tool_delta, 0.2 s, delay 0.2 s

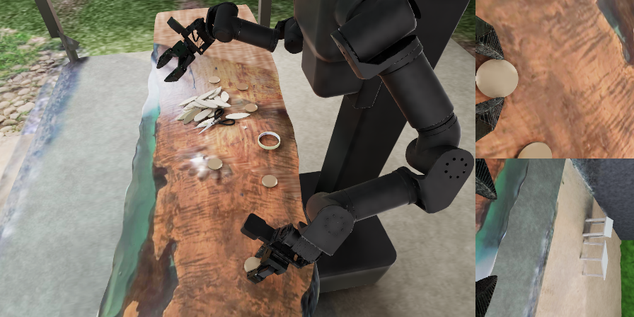R -307 738 1066, -74 56 -37, -44 1 90, 95. L 45 909 395, -40 90 19, 43 0 90, 53. Camera 917, 0 75 66, 100 0 0

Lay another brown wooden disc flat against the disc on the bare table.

L507501484500500500487
